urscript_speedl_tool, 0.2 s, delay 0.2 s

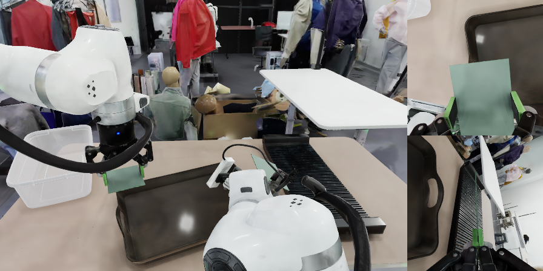R 170 399 513, 41 26 87, 45 -89 5, 2. L -193 389 518, -3 100 6, 93 0 38, 80. Camera 533, 0 46 89, 100 0 0

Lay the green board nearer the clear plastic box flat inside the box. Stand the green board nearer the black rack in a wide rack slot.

speedl(in_tool([0.011, 0.003, 0.029, -0.14, -0.14, 0.25]), a=5) # right
rq_move(254) # right
speedl(in_tool([0.063, -0.048, 0.007, 0.03, 0.04, 0.04]), a=5) # left
rq_move(138) # left
